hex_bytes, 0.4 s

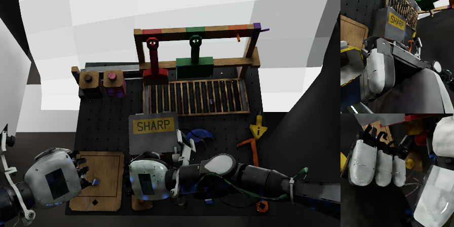R -50 825 225, 2 99 -12, 100 -1 9, 17, tips 52 99 72, 53 57 77, 28 80 14, 41 79 -2, 54 79 -14. L -254 700 184, -1 100 0, 89 1 45, 46, tips 38 -110 75, 38 -37 78, 23 -73 15, 37 -72 0, 53 -72 -12. Camera 851, -2 90 43, 100 2 0

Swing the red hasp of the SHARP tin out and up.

7287F86EC8076397FFFFF800800800800800800800800800800800800800800800800800800800800800FFF800800800800800800800800800800800800800800800
